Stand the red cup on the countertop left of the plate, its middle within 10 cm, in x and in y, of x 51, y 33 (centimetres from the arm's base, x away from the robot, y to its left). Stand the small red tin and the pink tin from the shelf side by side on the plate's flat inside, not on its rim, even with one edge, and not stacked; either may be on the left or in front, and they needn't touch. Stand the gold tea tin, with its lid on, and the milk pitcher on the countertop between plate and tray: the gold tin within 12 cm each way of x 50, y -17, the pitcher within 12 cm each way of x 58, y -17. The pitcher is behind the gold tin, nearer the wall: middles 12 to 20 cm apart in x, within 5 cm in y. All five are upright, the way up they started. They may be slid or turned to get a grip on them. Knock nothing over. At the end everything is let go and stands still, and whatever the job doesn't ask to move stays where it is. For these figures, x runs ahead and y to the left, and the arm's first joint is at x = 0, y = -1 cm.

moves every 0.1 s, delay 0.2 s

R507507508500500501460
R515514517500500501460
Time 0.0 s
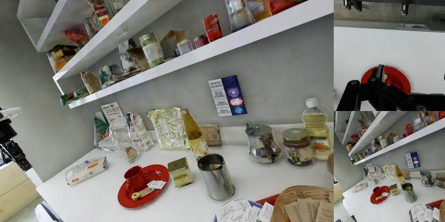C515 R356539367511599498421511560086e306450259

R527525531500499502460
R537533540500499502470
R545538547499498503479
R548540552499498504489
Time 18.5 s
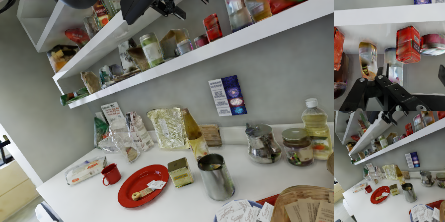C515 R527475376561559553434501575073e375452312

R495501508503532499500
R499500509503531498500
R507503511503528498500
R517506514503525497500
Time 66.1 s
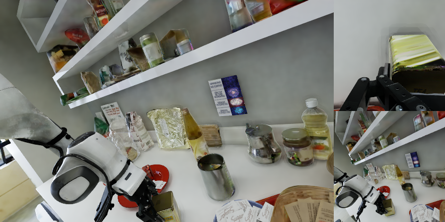C515 R449607356525596512498488599070e377457321

R508506503
R504504502
R501502501
R499502500
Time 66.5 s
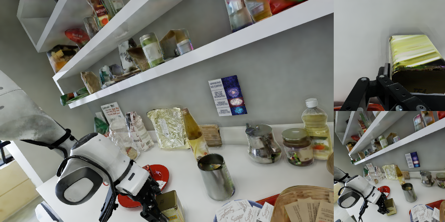C515 R452609357528595513498487599070e379459322

R498502499
R497502499
R497502499
R497502499
R497502499
R497502499
R497502499
R497502499499501501517
R497502499499501501517
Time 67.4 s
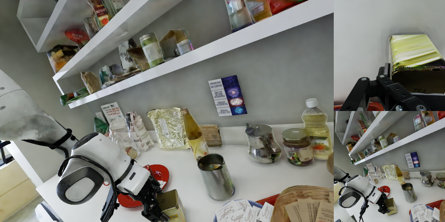C515 R453609358528595513498487599069e379459322

R497502499499501501517
R498501500499500501511
R501497500
R502494501
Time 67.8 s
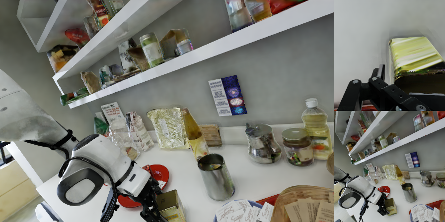C515 R452610357527595512498488599084e379459323

R503494500
R501495500
R500496500
R499496500
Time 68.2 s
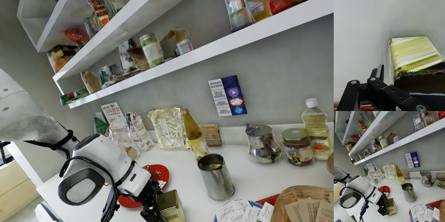C515 R452610357527595512498488599086e379460324

R498496500
R498497500
R494484498
R490472495
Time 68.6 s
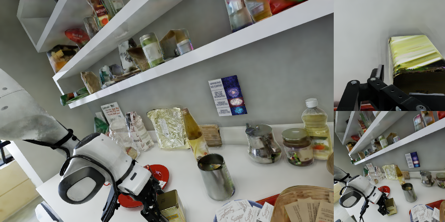C515 R453610357527596512498488599086e379459324

R486457493
R483445492
R491442494500496498500
R500443495500492496500
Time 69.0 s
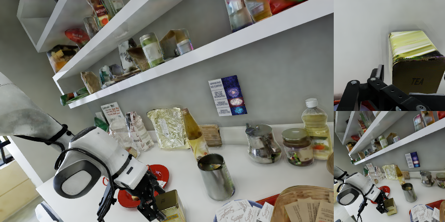C515 R453605357527596511498489599086e375456322

R520445497499485493460
R537446497498479490460
R556454498497475488460
R571461499496472487465
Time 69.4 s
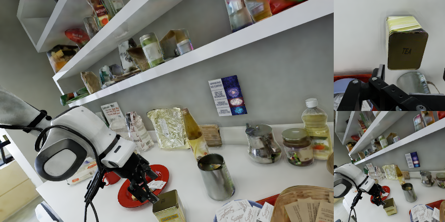C515 R454585357530594514491488599079e364447315

R580478502496473487474
R585493505497475488483
R580508508497478490492
R574519510497481492500
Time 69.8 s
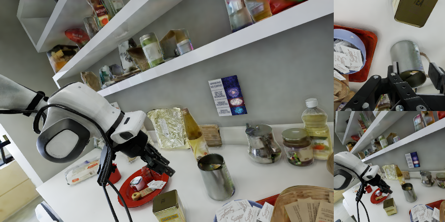C515 R469572356537591520470492595047e363446310

R562522510498485494500
R552520510499488495500
R536516508500492496500
R524512506500494497500
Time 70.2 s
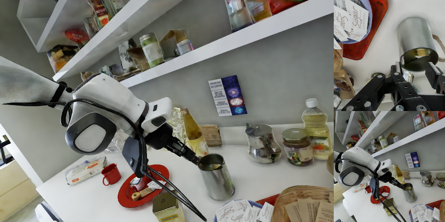C515 R488571357541588524453498588039e375452309

R514509505500496498500
R510508503500497498500
R508507502500497499500
R508508502
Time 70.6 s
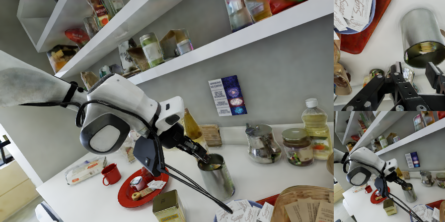C515 R496573359542587525448500586039e381456310

R507507501
R506506500
R504503500
R502501500
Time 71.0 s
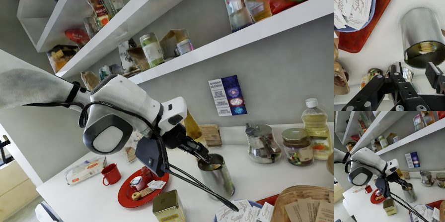C515 R496574359541587526447500585039e382457309

hold
R499498500
R499498500
R499498499
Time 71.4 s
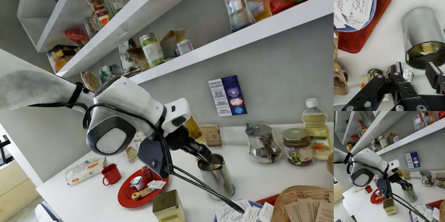C515 R498576359541587527446500584039e384458309

R499499499
R498499499
R498499499
R498499499
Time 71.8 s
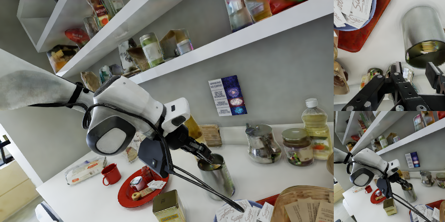C515 R498575359542587527446500584039e384458309

R498499499
R498500499
R498500499
R498500499
R498499499
R498499499
R498499499
R499499500
R505511503
R512523506
R518537510
R526548514
R529548516
R530545517
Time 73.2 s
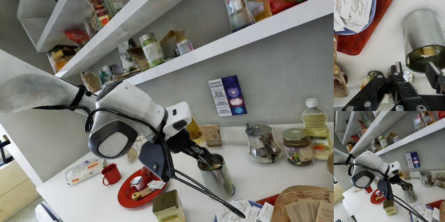C515 R498579359541587526446500584039e386460310

R527536515
R525529513
R520519510
R516513508
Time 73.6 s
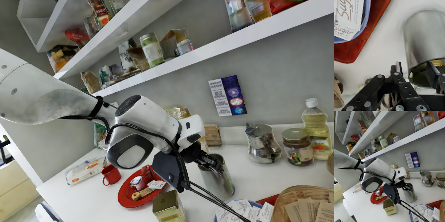C515 R502591362541587527447499585039e393468313

R513509506
R511507505
R510507504
R509507503
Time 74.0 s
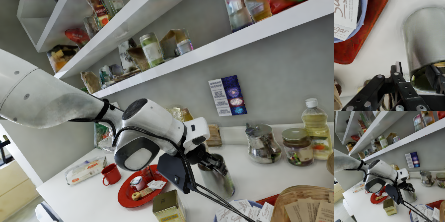C515 R505593364541587527447499585039e395471314

R508507502499500499462
R506506501500500499462
R504504501500500499464
R502501500500500500474
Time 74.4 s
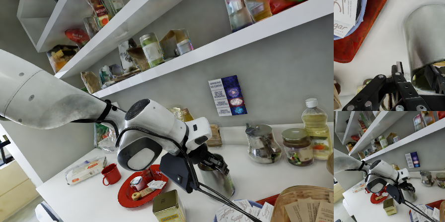C515 R506594364542587527446500584031e396473314

R500499500500501500483
R499497499500501500492
R498498499501501501494
R498498500501501501494
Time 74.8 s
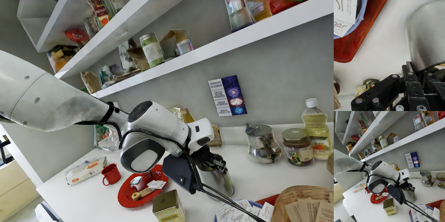C515 R507595365542587527446501584007e397474315

R498498500501501501494
R498498500
R498498499
R498498500
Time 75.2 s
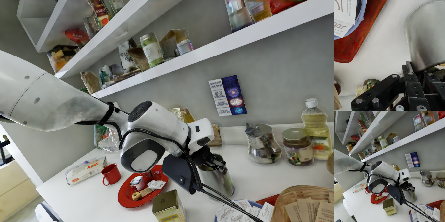C515 R507595365542587527446500584007e397474315

R498498500
R498498500
R498498500
R498498500
R498498500
R498498500
R498498500
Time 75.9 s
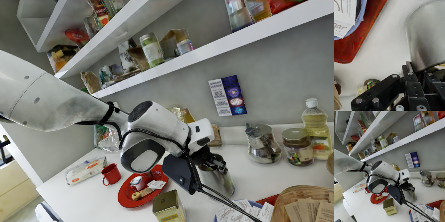C515 R507595365542587527447500585007e397474314

R498498500
R498499499
R498500499
R498501499
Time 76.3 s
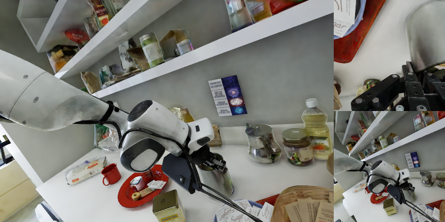C515 R507595365542587527447499585007e397474314

hold
hold
hold
hold
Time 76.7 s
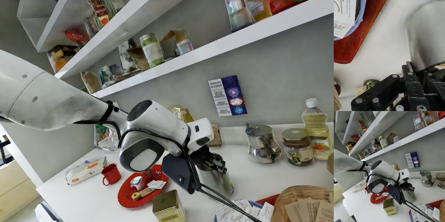C515 R507595365542587527447499585007e397473314

hold
R500488500
R500476500
R493472505
R485471509
R468481519
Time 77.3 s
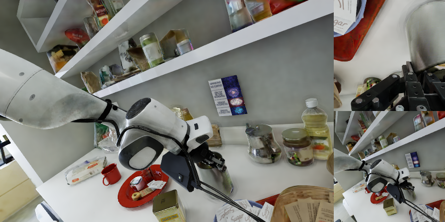C515 R507592365542587527447499585007e396472314

R454491528
R448499531
R450501529
R464507519499502498494
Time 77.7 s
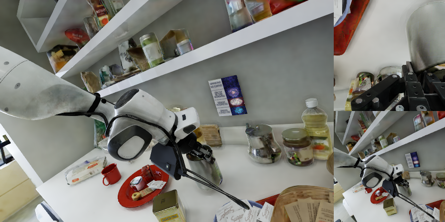C515 R499586371540587528445498583007e390466315

R477511510499503498494
R491515501499503498494
R501516497500503498494
R506515497500503497494
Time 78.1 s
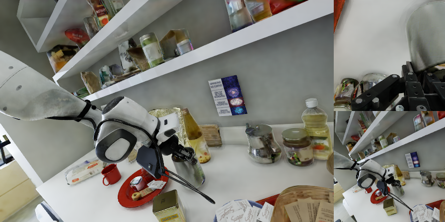C515 R486589379539588528444498583007e385463320

R509515498500503497494
R510515500500503497494
R510515501501502497494
R510511502501502497494
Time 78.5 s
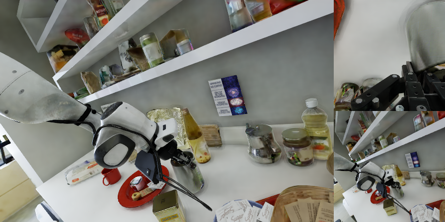C515 R484591378539588527445499583007e386464321

R511508502501502497494
R510506503501502498494
R510505504501502498494
R511504504501502498494
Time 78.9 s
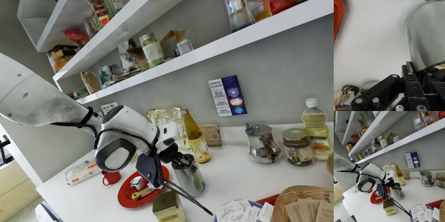C515 R484594377540588527445500584007e387465321

R511504504501502498494
R510504504501502498494
R508504503
R506503502
R503502501
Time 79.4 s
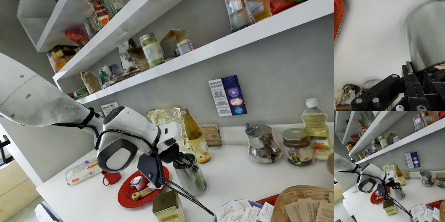C515 R486594377541587527446499584007e388466322

hold
hold
R498499500
R498499500
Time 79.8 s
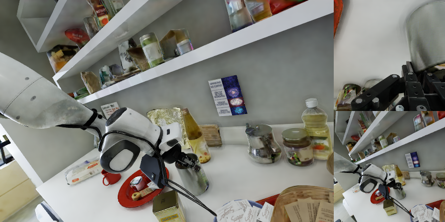C515 R487595378542587527447500585007e389468322

R498499499
R498499499
R499499499
R499499499
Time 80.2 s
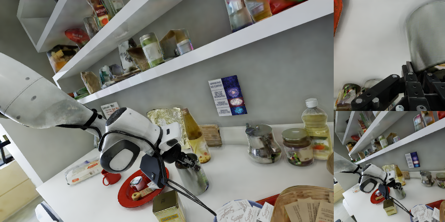C515 R487595378542587527446500584007e388468323

R498499499
R498499499
R498499499
R498499499
R498499499
R498499499
R498499499
R498499499500499500528
R498499499500499500528
R498499499500499500527
R498500499500499500518
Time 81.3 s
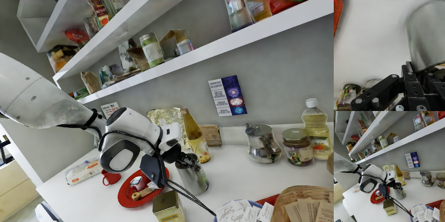C515 R487595378542587527447500585012e388468323

R498501499500499500509
hold
hold
hold
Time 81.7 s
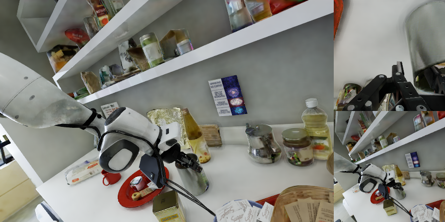C515 R487595378542587527447500585035e388467322

hold
hold
hold
hold
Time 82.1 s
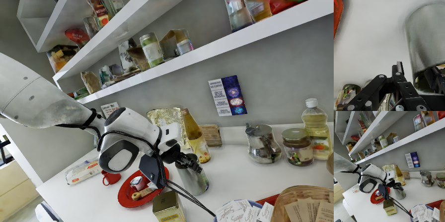C515 R487595378542587527446499584035e388467322

R496490497
R491480494
R485465490
R480452488
R481448489
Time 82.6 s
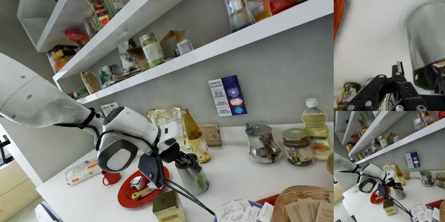C515 R487594378542586527446500584035e388466321

R483449490
R487458492499501503500
R490467493498501503500
R492481496499501503500
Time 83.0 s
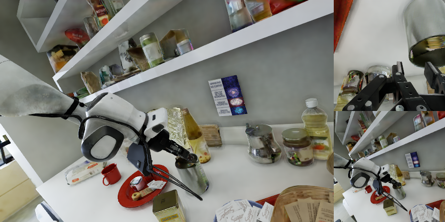C515 R483578376544585528445500584035e379457317

R494492498499502503500
R496499499499502502500
R497502499499502502500
R498502500499502502500
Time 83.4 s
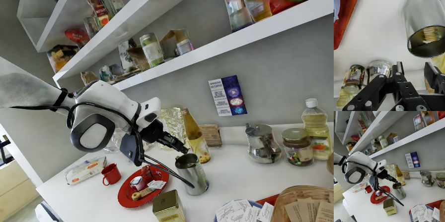C515 R482571374543586528445500583035e374452315

R499501500500502502500
hold
hold
hold
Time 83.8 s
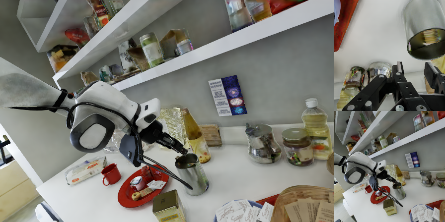C515 R481572374543586527445500584035e373452316

R501498501
R501498501
R501499501
hold
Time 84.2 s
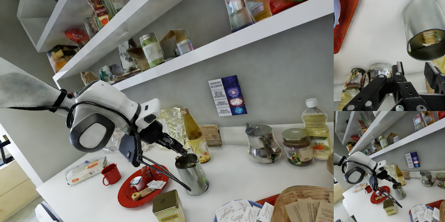C515 R481572374542587527446500584035e373452316

hold
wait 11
R501501501500500500540
R501501501500500500540
R501501500500500500540
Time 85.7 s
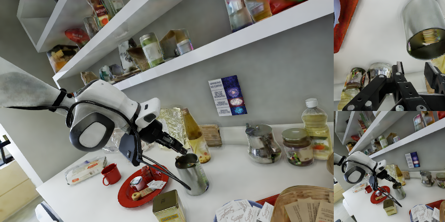C515 R481571374542587527446500584036e373452316

R501501500500500500540
R501501500500500500531
R501501500500500500523
R501501500500500500514
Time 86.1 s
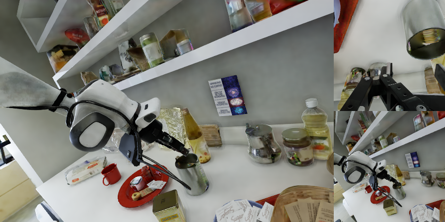C515 R481571374542587527446500584064e373452316

R501501500500500500506
hold
hold
hold
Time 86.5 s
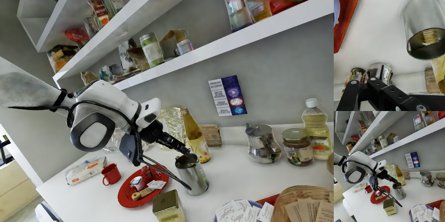C515 R481572374542587527446500584087e373452316

hold
hold
hold
hold
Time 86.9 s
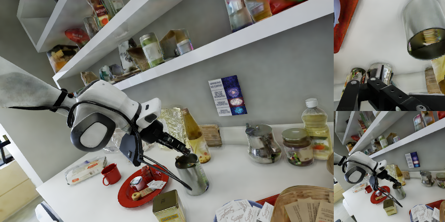C515 R481572374542587527446500584087e373452316

hold
hold
hold
hold
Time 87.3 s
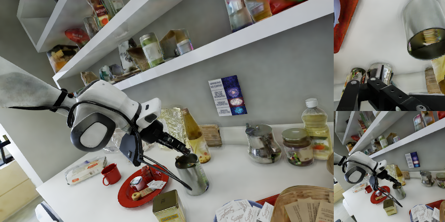C515 R481572374542587527446500584087e373452316

hold
hold
hold
hold
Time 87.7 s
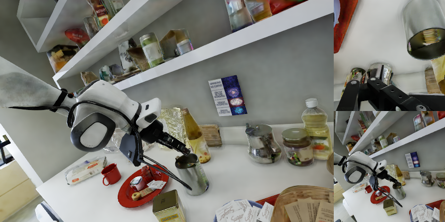C515 R481572374542587527446500584087e373452316

done
